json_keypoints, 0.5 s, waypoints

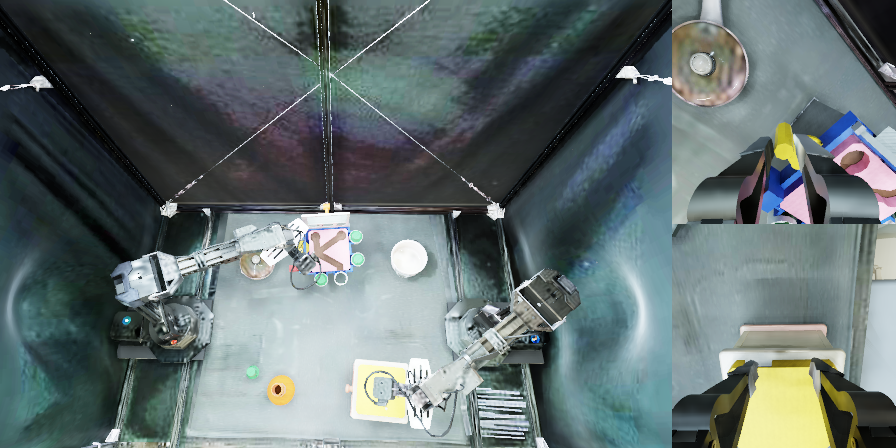R -180 -232 165, -1 0 -100, -100 8 1, 43. L 232 128 171, 26 2 -97, 70 -69 17, 16. Camera -188 -37 1241, 41 1 -91, 1 -100 -1
{"right": {"points": [-178.9, -232.4, 285.3, -148.5, -234.3, 165.1, -211.0, -229.3, 165.5]}, "left": {"points": [200.3, 125.0, 286.5, 244.2, 115.3, 173.8, 218.9, 140.4, 167.6]}}

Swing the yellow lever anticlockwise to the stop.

{"right": {"points": [-179.4, -231.3, 285.3, -148.2, -234.1, 165.1, -211.5, -228.5, 165.4]}, "left": {"points": [175.2, 125.8, 280.6, 216.5, 126.2, 167.5, 196.9, 130.1, 162.2]}}
